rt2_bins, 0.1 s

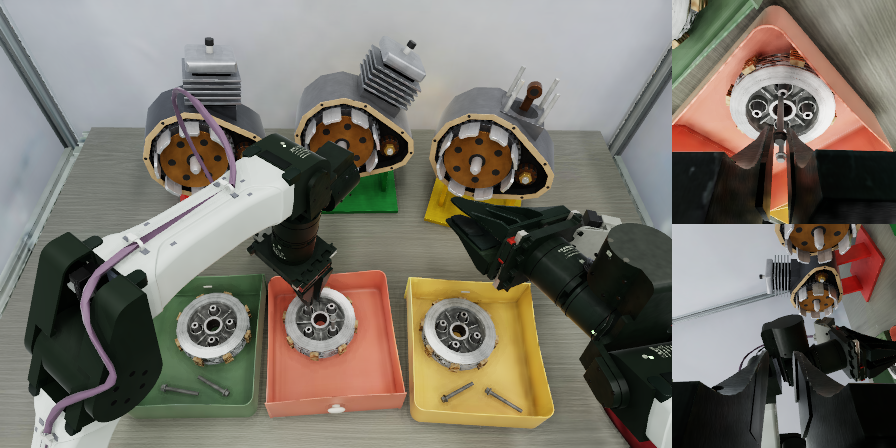R 353 -151 266, 86 48 -15, -23 11 -97, 18. L 345 47 88, 8 13 -99, 77 -63 -2, 10. Camera 4 0 709, 60 1 -80, 2 -100 0

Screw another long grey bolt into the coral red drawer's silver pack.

0 128 128 128 128 128 128 204 128 128 127 128 128 128 255
